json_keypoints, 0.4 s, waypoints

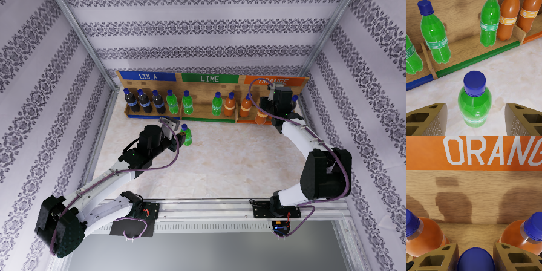R 460 -296 188, 85 -5 -52, -5 -100 1, 28. L 295 117 181, 76 -47 -45, -53 -85 0, 47. Camera -104 1 848, 49 1 -87, 0 -100 -1
{"right": {"points": [357.4, -290.9, 250.3, 461.1, -272.4, 188.0, 458.7, -320.2, 188.3]}, "left": {"points": [204.5, 174.0, 235.4, 277.4, 88.6, 181.4, 313.0, 145.6, 181.2]}}

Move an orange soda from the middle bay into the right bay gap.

{"right": {"points": [398.1, -292.4, 245.9, 509.9, -284.8, 202.0, 509.5, -304.8, 201.9]}, "left": {"points": [204.5, 174.0, 235.7, 277.4, 88.4, 181.8, 313.2, 145.7, 181.6]}}
